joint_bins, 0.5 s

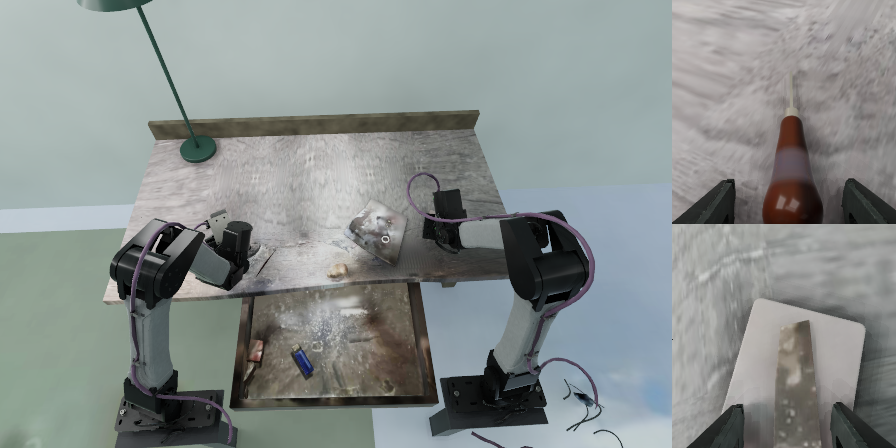R joints 9 109 53 3 13 16, 436 -314 27, 62 -12 -78, -19 -98 0, 39. L joints -22 124 47 41 -41 -26, 452 292 12, 81 39 -44, 44 -90 1, 47. Camera -135 1 884, 57 -3 -82, -5 -100 0

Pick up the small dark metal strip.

127 124 128 126 128 128 0 128 128 128 128 128 128 10
